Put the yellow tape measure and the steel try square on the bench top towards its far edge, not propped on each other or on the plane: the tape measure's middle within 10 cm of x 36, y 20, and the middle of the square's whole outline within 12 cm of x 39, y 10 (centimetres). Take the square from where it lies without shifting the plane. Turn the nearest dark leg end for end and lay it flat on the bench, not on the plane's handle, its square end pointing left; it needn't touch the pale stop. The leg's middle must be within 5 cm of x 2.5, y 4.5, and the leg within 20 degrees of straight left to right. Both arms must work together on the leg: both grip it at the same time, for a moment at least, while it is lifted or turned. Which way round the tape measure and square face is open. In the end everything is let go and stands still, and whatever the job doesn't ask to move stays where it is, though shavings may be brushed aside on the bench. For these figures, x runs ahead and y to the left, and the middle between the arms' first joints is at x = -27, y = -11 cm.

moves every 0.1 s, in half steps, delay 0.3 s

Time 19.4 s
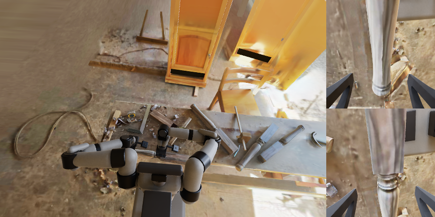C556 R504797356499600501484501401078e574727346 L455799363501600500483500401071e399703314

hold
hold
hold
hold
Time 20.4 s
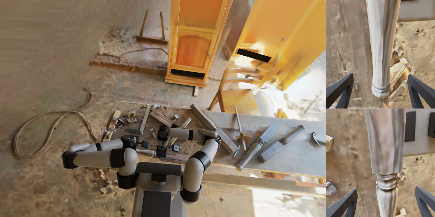C556 R505798356502600500484500401078e572724347 L456799363503600499483500401071e399703314

R488540503498498480500 L480556496492498481500
R488554503499498486500 L490568497497498484500
R501566492497498490500e459512509 L500570494497500490500e504532528
R504562494e476508504 L513564493e509536533
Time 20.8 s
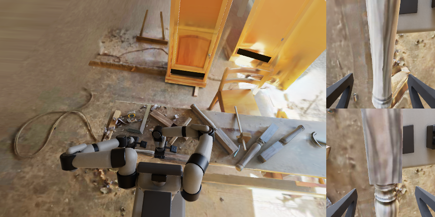C556 R504802356516599498483501401078e562716351 L455804364517598498482501402071e399703313

R500540498 L517542507
R496530500 L511528517
R497524492 L498524506
R497516492e486484501 L494518502
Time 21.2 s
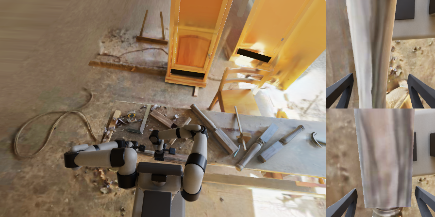C556 R506815356521598499484502401078e555718353 L457817362522597496483500401071e399709317

R494506494498500502460e484476501 L494508504502500502460
R494496502500500502460 L490506505502500502460
R490494503498502504460 L490504505500500504460
R490496503500500504460 L490506501500500504460
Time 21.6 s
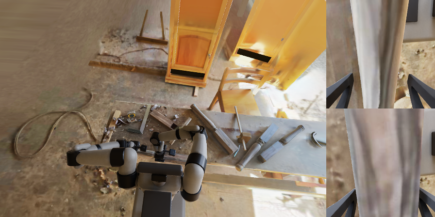C556 R507819355522598498484501401063e554719353 L458819362523597496483500401056e400711318

R488496501498500504460 L490506501500500504460
R490496501500502504460 L490504503500500502460
R490488501 L490496501
R492478505 L492486501
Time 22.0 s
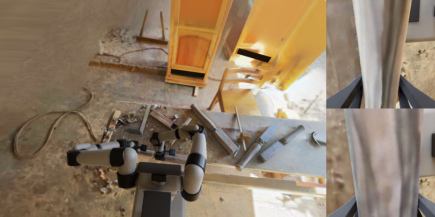C556 R507819355522598497484501401056e554718353 L458819363523597497483500401043e400711319

R494458502 L498466498
R496444504e492440495 L496448496
R498448506e488440495 L498452498
R502460504 L500464496
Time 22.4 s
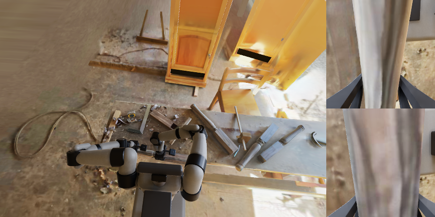C556 R506816355520598497483500401056e554715353 L457817363522598497482501402043e399710318

R504480498 L501484492
R502490498 L501494492
R502496498 L501498492
R502496498 L501498492
